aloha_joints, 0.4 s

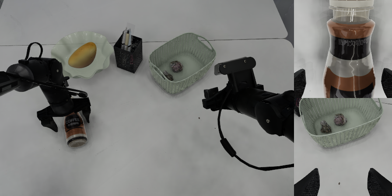R joints 18 81 -44 -3 15 3, 352 -194 178, 66 20 -73, 30 -96 0, 54. L joints -13 116 -72 -6 58 -28, 326 218 33, -18 -6 -98, 33 -94 0, 88. Camera 22 -14 695, 51 0 -86, 1 -100 0
[-0.227, 2.033, -1.263, -0.097, 1.011, -0.493, 0.90, 0.313, 1.417, -0.774, -0.051, 0.259, 0.053, 0.55]

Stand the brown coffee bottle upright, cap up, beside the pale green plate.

[-0.227, 2.032, -1.263, -0.100, 0.997, -0.487, 0.90, 0.313, 1.417, -0.774, -0.051, 0.259, 0.053, 0.55]
